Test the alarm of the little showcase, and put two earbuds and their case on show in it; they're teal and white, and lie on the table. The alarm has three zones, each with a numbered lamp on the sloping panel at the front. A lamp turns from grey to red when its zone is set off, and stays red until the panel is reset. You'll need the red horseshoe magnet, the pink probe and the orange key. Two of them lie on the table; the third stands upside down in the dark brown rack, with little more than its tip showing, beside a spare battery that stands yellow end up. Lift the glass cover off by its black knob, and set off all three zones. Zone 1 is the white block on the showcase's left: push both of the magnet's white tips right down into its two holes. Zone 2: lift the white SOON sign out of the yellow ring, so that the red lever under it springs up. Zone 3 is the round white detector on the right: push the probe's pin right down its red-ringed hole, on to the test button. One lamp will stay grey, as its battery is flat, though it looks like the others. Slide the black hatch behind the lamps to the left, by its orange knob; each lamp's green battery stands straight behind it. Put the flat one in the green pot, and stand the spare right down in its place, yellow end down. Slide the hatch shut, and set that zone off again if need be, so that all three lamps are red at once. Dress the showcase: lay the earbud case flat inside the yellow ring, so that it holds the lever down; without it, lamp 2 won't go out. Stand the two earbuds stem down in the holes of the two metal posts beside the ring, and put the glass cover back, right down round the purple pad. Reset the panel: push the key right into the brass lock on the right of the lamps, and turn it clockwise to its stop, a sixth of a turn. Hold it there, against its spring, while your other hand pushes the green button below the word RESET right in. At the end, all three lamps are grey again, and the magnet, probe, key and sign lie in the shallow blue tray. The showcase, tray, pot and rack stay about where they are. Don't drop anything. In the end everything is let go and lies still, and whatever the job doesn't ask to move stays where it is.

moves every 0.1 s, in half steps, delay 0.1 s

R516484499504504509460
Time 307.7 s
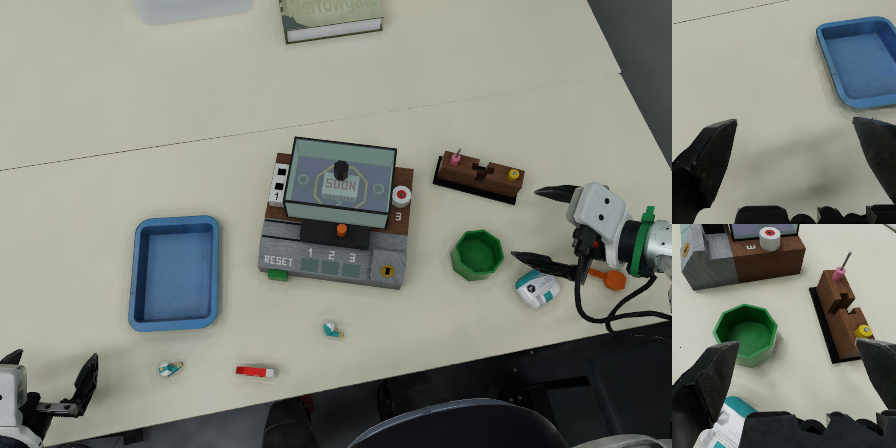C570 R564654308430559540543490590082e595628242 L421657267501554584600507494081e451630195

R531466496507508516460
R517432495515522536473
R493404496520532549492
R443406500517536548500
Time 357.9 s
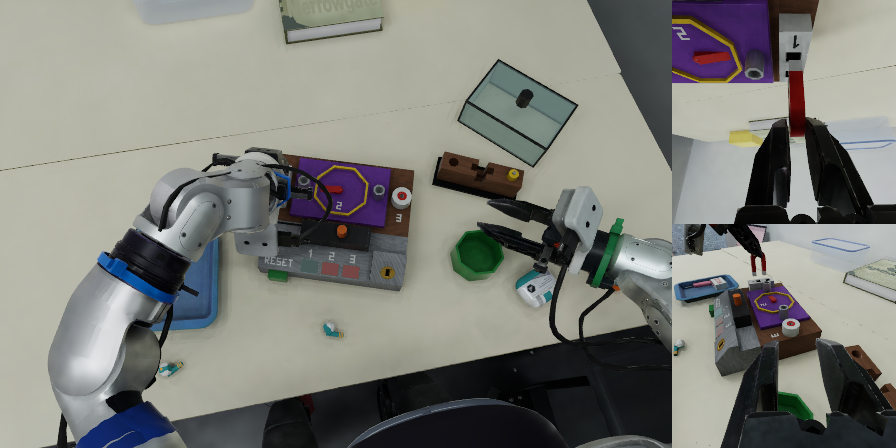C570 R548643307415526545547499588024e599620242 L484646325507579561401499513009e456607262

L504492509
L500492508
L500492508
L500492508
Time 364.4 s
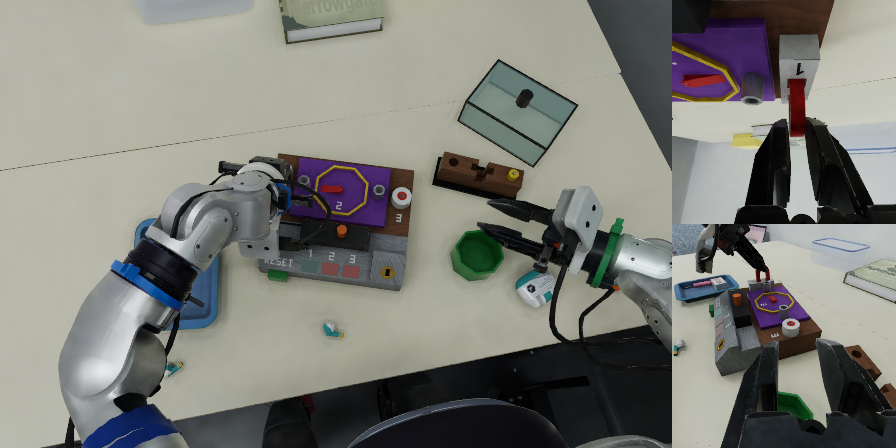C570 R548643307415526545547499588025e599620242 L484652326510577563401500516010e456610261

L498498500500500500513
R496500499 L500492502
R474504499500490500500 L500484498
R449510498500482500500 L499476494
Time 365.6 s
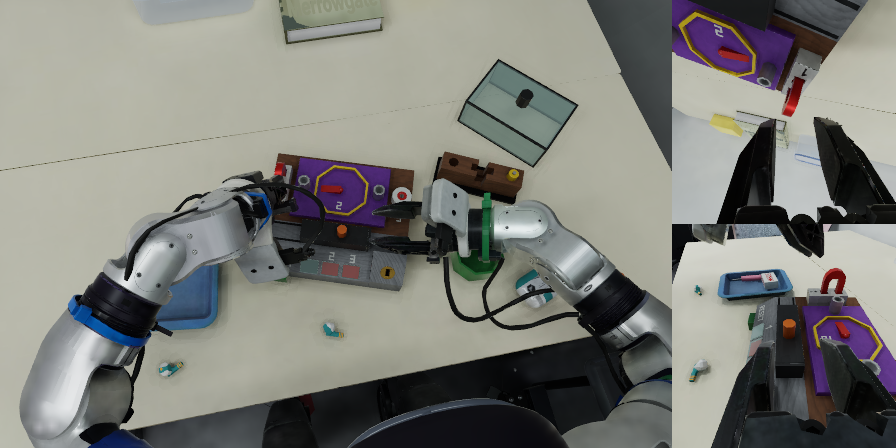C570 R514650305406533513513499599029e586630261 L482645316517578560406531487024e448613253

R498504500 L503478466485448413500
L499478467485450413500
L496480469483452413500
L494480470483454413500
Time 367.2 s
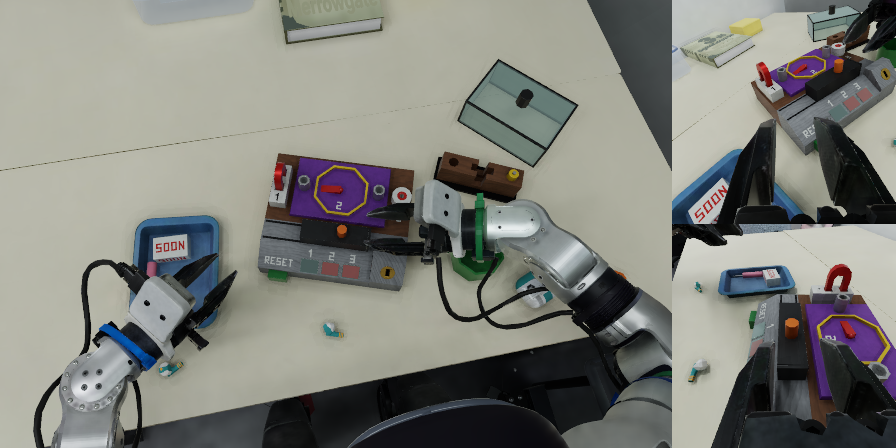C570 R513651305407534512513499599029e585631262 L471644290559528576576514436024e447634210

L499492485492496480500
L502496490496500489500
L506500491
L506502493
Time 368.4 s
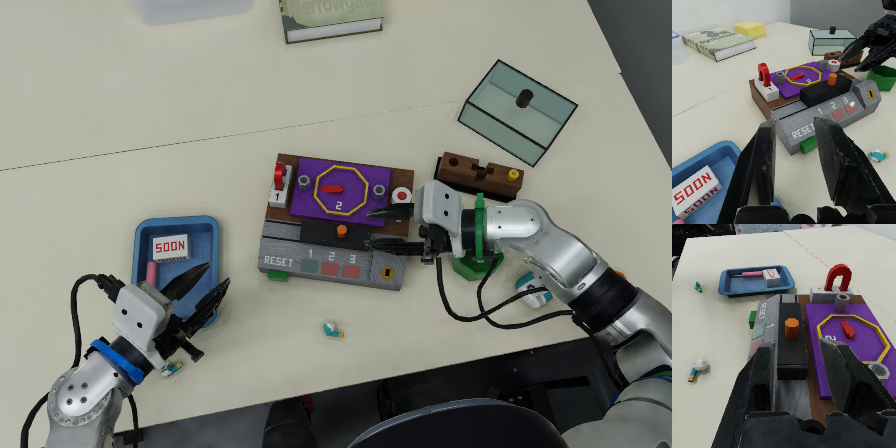C570 R513651305407534512513499599029e584631262 L470642288560524577579501438024e448634207

hold
R473512501
R447522501498502498500
R449524502
R469522504
R485516503
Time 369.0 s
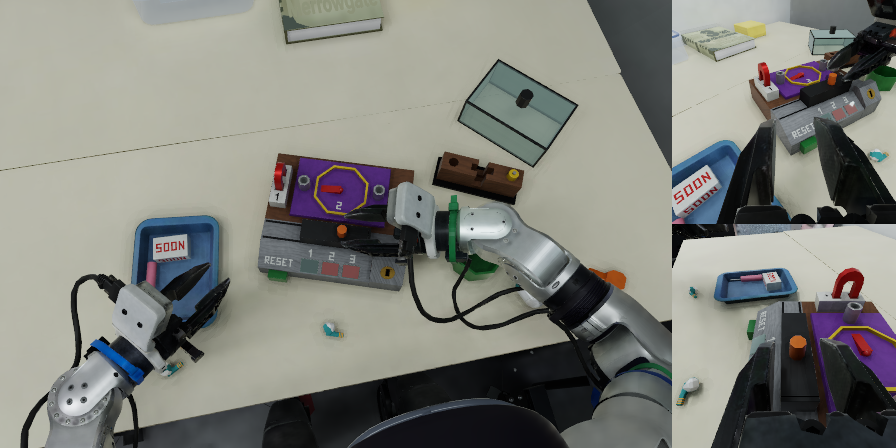C570 R505653305407534513513500599029e580633265 L470643288560524577579501438024e448634207

R489508502
R496504499
hold
hold
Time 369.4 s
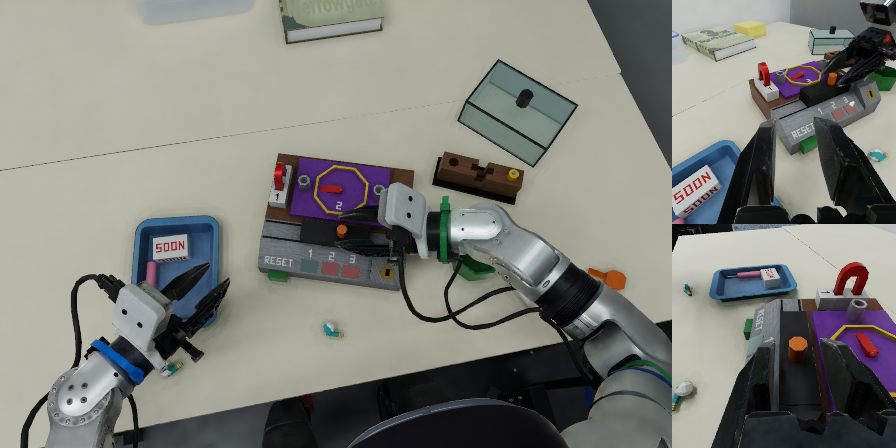C570 R504654306407535513514500599029e578634265 L470643288560524577579501438024e448634207

hold
R498500500500498500471
R498500500500498500471
R498500500500500500484
R500500498500500500489
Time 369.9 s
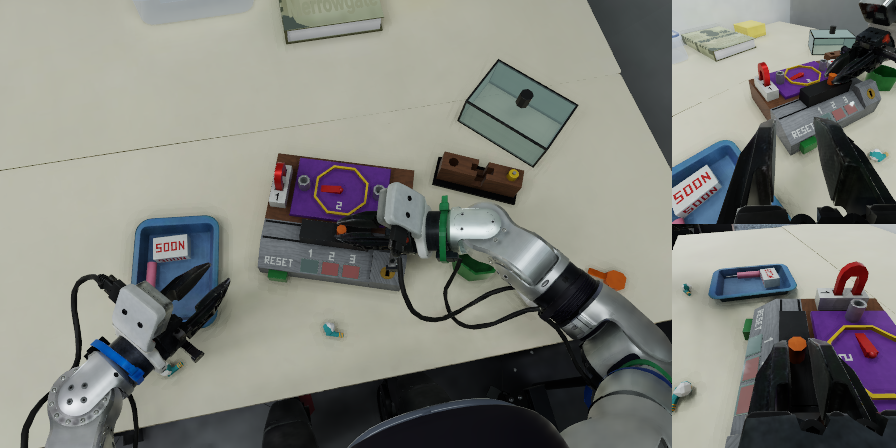C570 R504655306407535513514500599012e578634265 L470643288560524577579501438024e448634207

R500500498500500500489
R498500498500500500489
R488500500
R477500501
R452500504
R437500507
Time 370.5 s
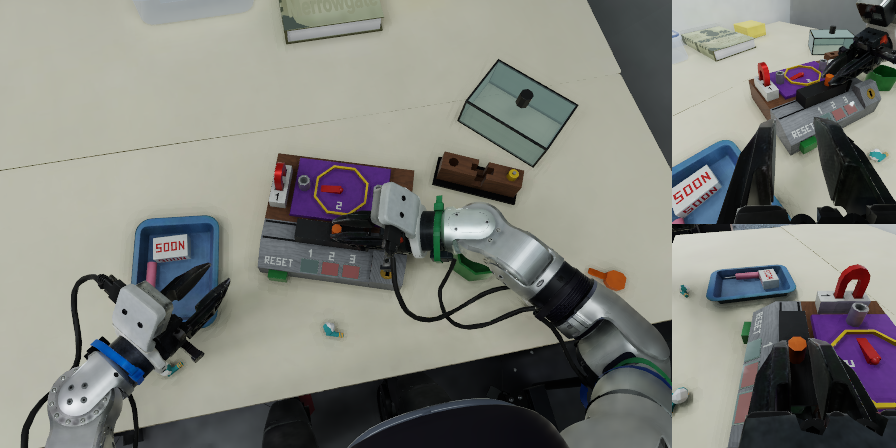C570 R501655306407535514514499599012e576635266 L470643288560524577579501438024e448634207

R423502508
R419502508
R429502508
R440502504
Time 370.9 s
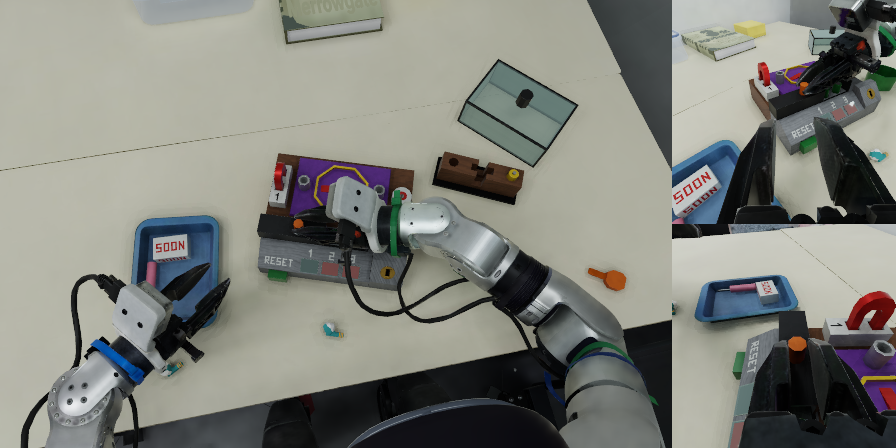C570 R488655308407535514515499599012e567636271 L470643288560524577579501438024e448634207

R459502502
R471502500
R484502497
R493502496
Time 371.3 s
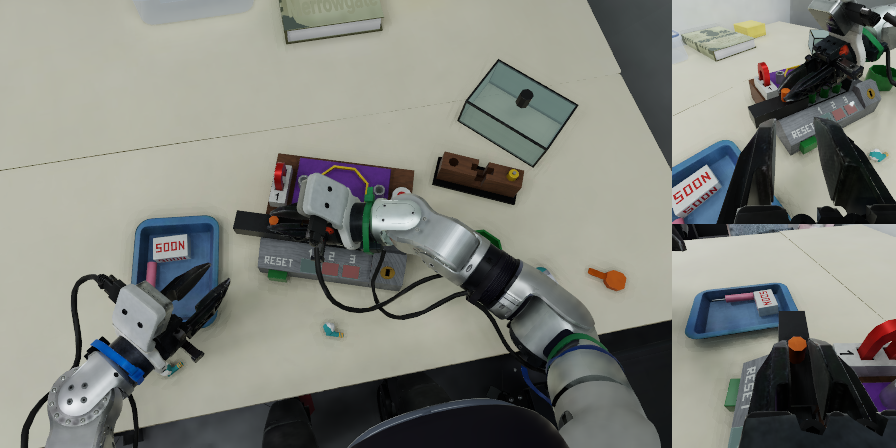C570 R482655309408535514515499599012e561636273 L470643288560524577579501438024e448634207

R495500497
R495500497
R496502497
R497502495
R497500495
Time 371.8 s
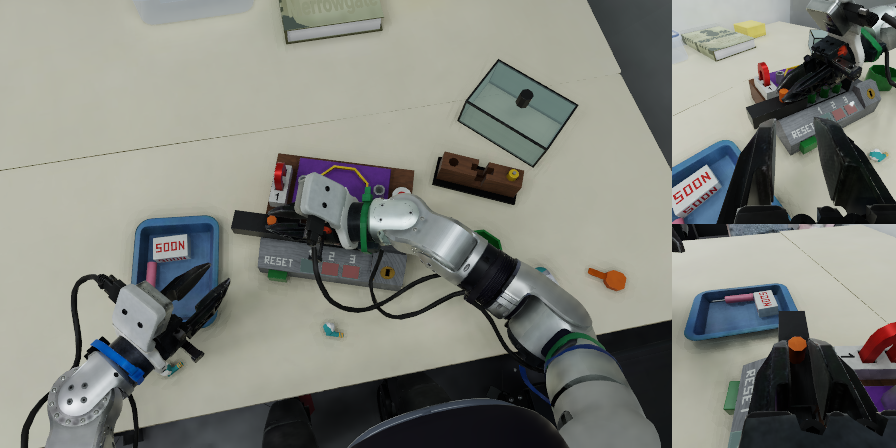C570 R481655309407535514515499599012e560636273 L470643288560524577579501438024e448634207

R497500495
R497502495
R498500498
R500500498500498502514
R500500498500498502514
R500500498500498502512
R505496507
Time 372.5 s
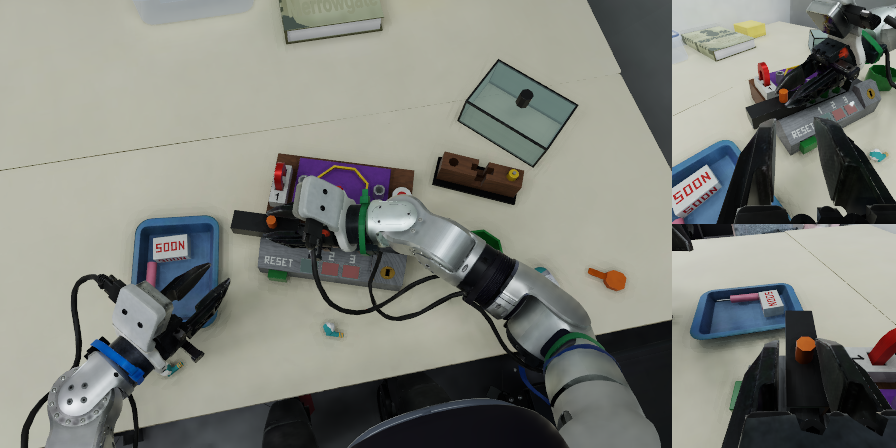C570 R480655308407535512513500599024e560636273 L470643288560524577579501438024e448634207

R511490506
R517486506
R526474501500502500500
R531468496498500498500
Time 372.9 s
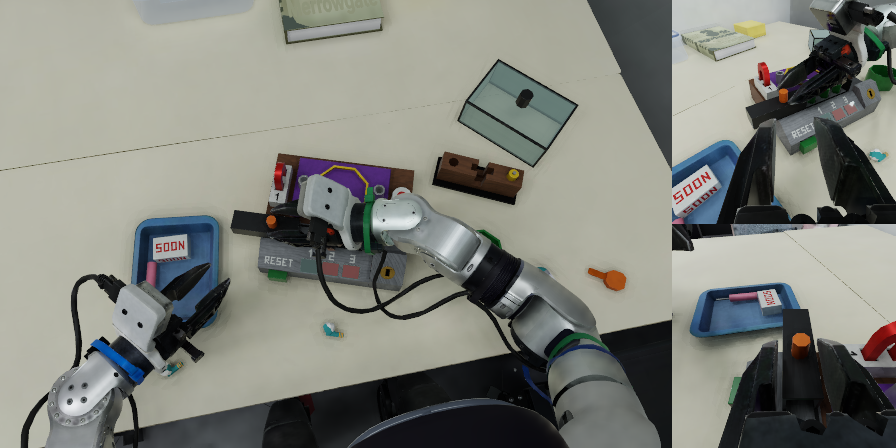C570 R482654308407535512513499599025e561635273 L470643288560524577579501438024e448634207

R538470496498498481500
R540478494497496467500
R548488494495496446500
R555494493494498431500
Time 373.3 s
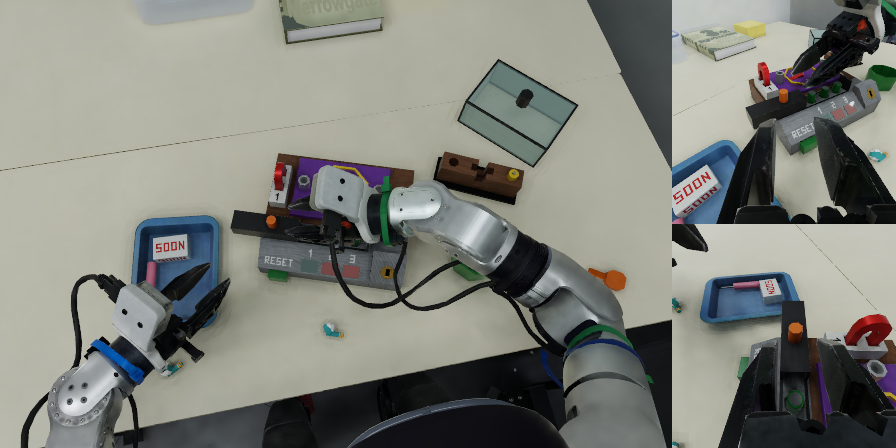C570 R489650308413548511511497599025e565630276 L470643288560524577579501438024e448634207

R557510491489502424500
R559524492487506426500
R546530495487510442500
R533530499488510459500
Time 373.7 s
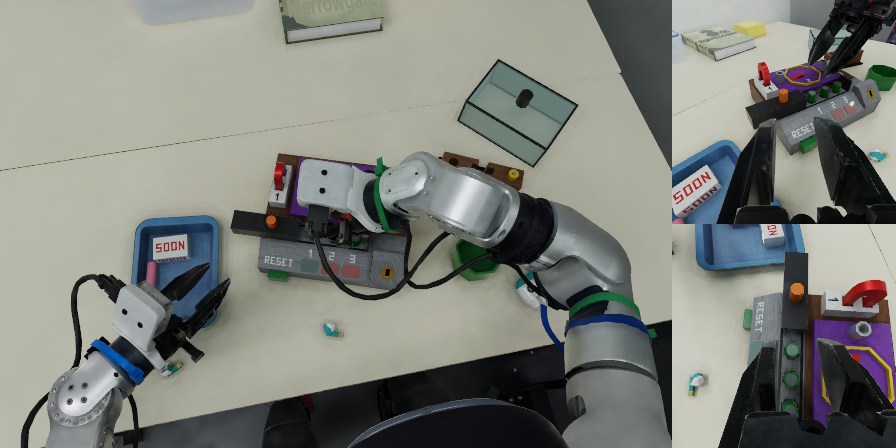C570 R496649306439579508508496600025e562617283 L470643288560524577579501438024e448634207

R518520502492508478500
R511508506496506491500
R504498509
R500494508
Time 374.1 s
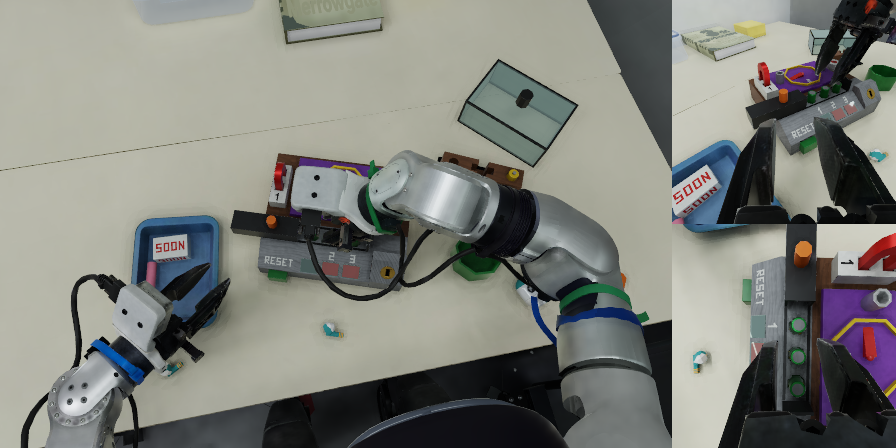C570 R500653305451587506511500599025e558615285 L470643288560524577579501438024e448634207

R500494508
R500494508
R501494506
R501494506
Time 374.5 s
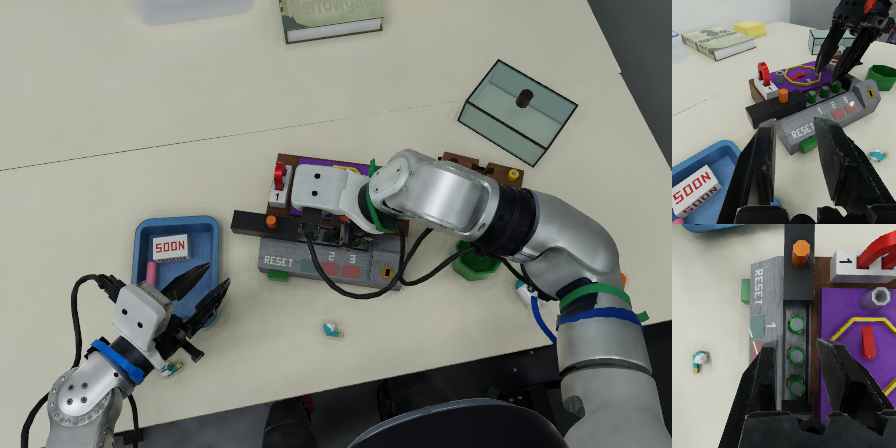C570 R500653306451587506511500599025e558615285 L470643288560524577579501438024e448634207

R499496504
hold
hold
hold
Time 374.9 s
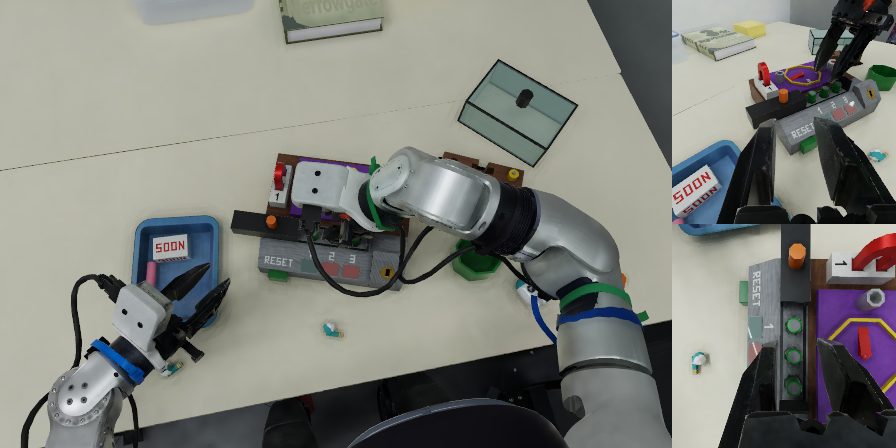C570 R500652306451587506512500599025e557615285 L470643288560524577579501438024e448634207

hold
R487526501
R473552503498500498500
R475556503
R487546505
R497528505
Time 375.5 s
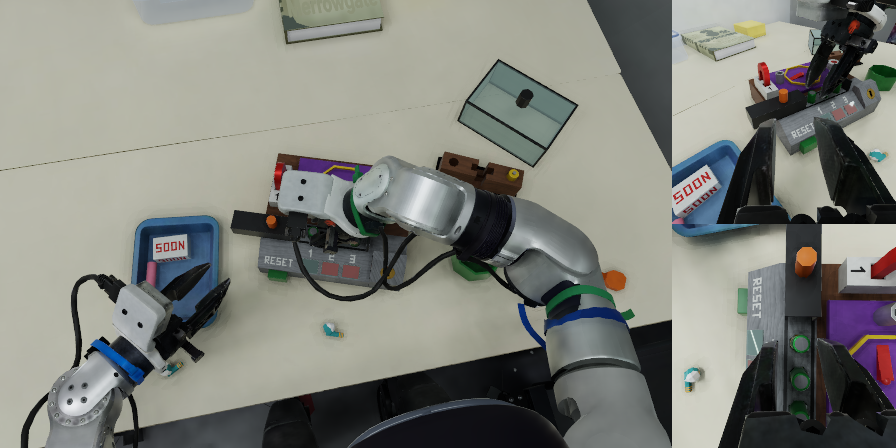C570 R495658306451587505512501599025e554617284 L470643288560524577579501438024e448634207

R496520501
R500512500
R500510498
R503508496
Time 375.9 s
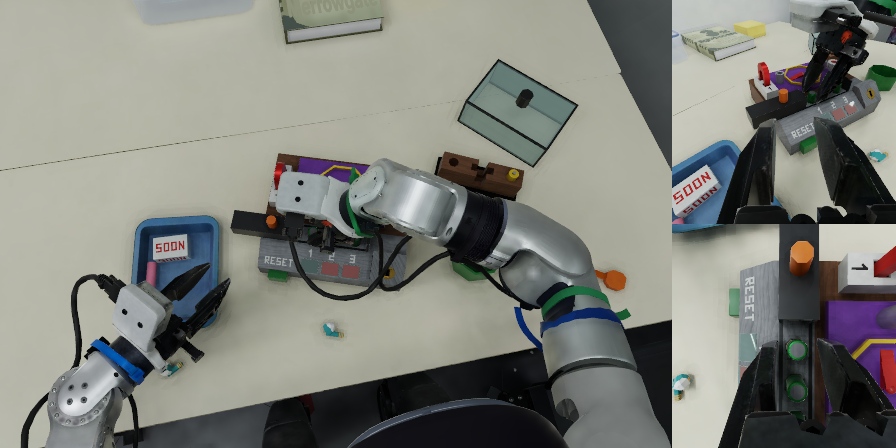C570 R495660307451587506512500599025e553618284 L470643288560524577579501438024e448634207

R501508496
R501508496
R501506496
R500504498
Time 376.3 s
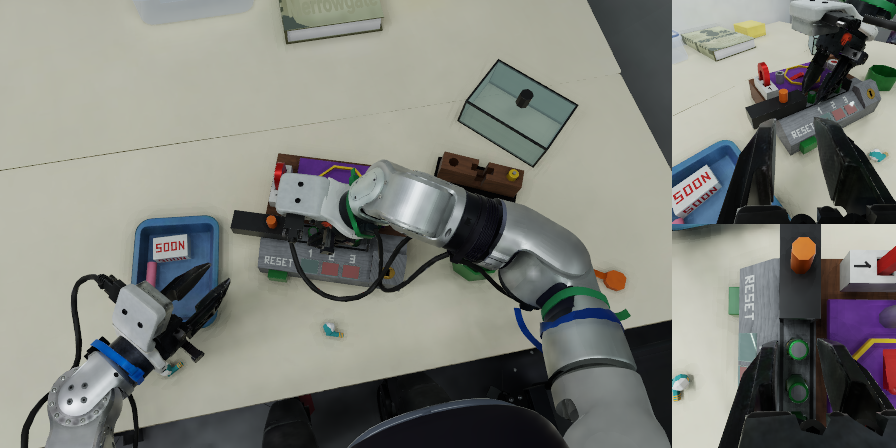C570 R495661307451587506512501599025e553618284 L470643288560524577579501438024e448634207

hold
hold
hold
R500500500500500500475
R500500500500500500475
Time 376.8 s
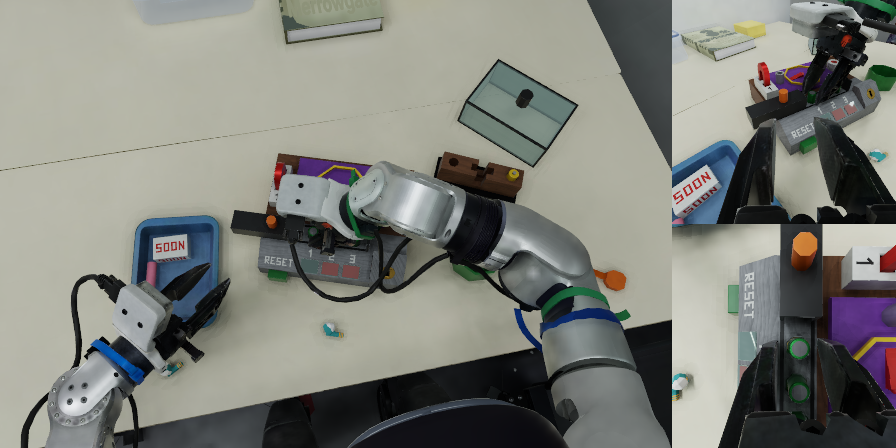C570 R495661307452587506512500599020e553619284 L470643288560524577579501438024e448634207

R500500500498500500487
R500500498498500500487
R500500498498500500487
R500492498
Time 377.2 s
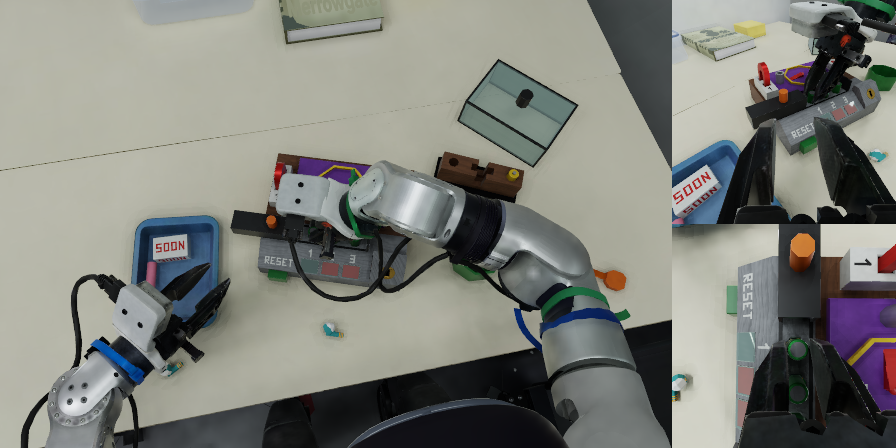C570 R495661307452587506512500599014e553618284 L470643288560524577579501438024e448634207

R500486498
R500474498
R500466498
R500460498
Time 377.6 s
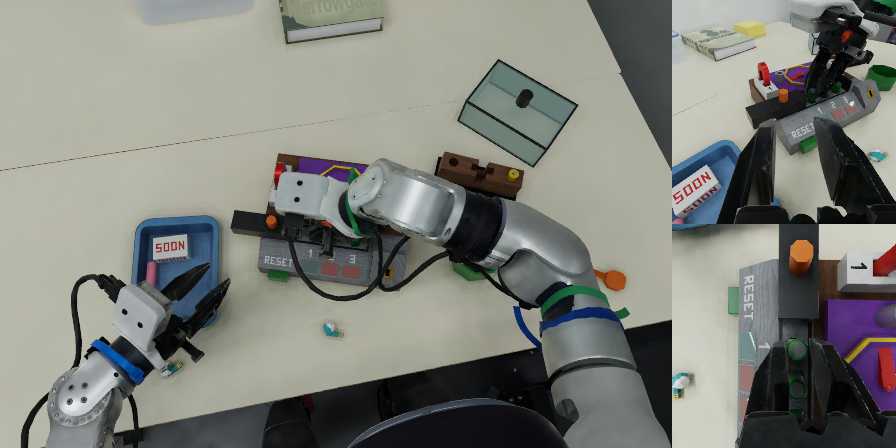C570 R495659307452588506512500599014e553617284 L470643288560524577579501438024e448634207

R500460498
R500460498
R500460498
R505454503496498501490
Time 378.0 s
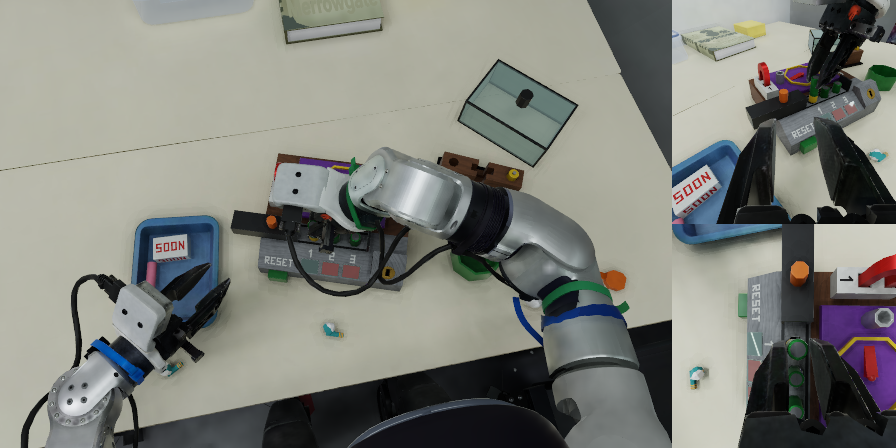C570 R495654306453588505512501599014e553614285 L470643288560524577579501438024e448634207

R511448506493496503490
R542436507484494501490
R567430504474492497490
R602436501469498490490
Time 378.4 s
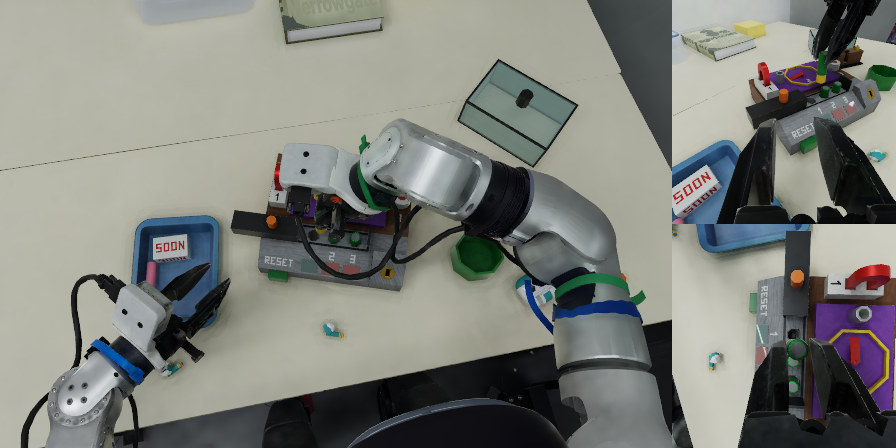C570 R497646307452588500509505599014e554608286 L470643288560524577579501438024e448634207

R622454493468502485490
R641484488473512480490
R646504487480516478490
R639534482487524475490
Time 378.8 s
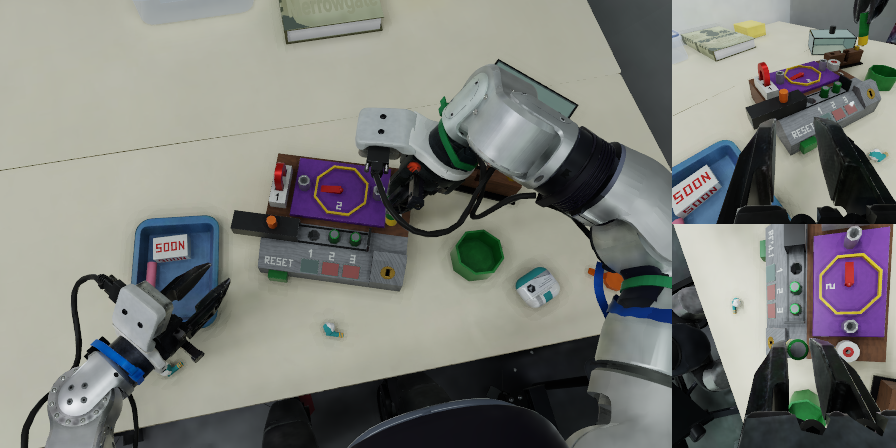C570 R522637307460590485515523596014e568597284 L470643288560524577579501438024e448634207

R635560481489532473490
R608578480495534474490
R585582483500534480490
R547562489504524489490
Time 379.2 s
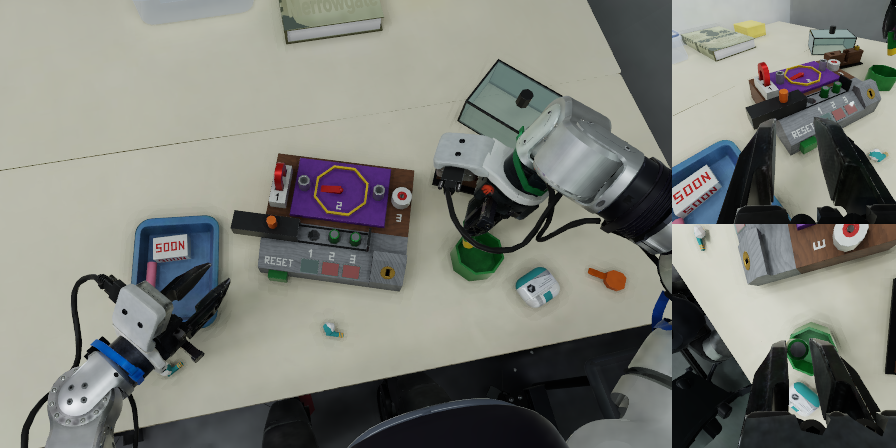C570 R544648303473595485536525590014e580599277 L470643288560524577579501438024e448634207

R527538497507516493490e517508485
R509514506507508497490e507496493
R506506501
hold
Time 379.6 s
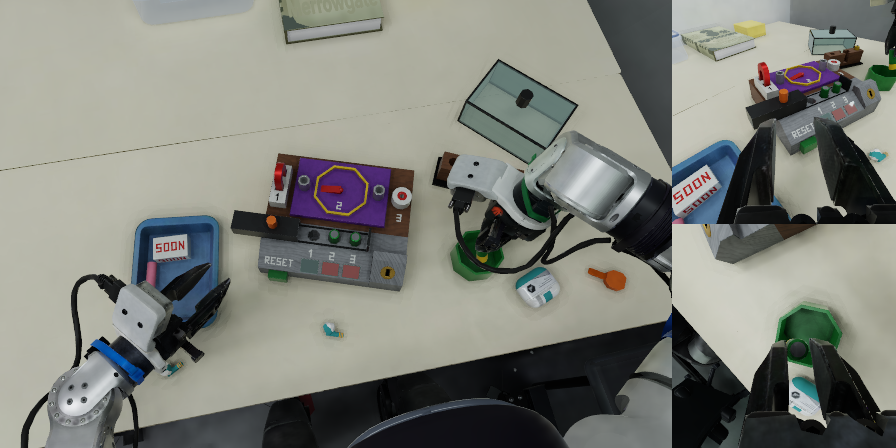C570 R549655301476597489544521587014e584602275 L470643288560524577579501438024e448634207

R501498504
R503498505
R503498505
R501498504
